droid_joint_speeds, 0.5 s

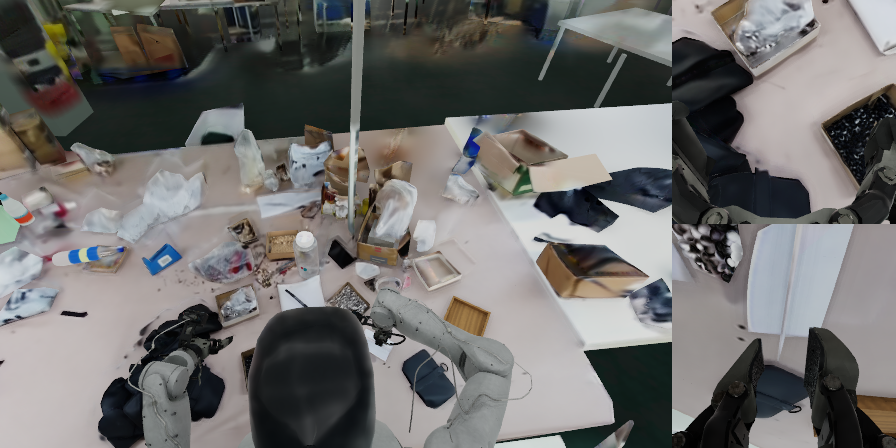R joints -13 -48 2 -85 -20 -17 78, 435 -217 68, 0 1 -100, 89 -45 -1, 32. L joints 88 -74 -112 -117 58 -26 -64, 453 350 190, 77 -20 -61, -27 -96 -2, 120. Camera -62 -44 1230, 68 -3 -73, -8 -100 -3

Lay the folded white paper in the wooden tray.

[0.13, 0.09, -0.18, -0.04, -0.16, -0.67, -0.21, 0.74, 0.00, 0.00, 0.00, 0.00, 0.00, 0.00, 0.00, 0.00]
